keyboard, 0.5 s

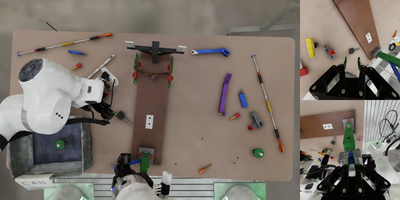R -109 623 -195, -32 95 3, -10 0 -100, 20. L -167 765 -23, 36 88 -30, 64 -47 -61, 44. Camera 852, -2 100 2, 100 2 0

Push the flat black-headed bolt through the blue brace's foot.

R> x20 L> a5 f3 w4 i5 e17 l9
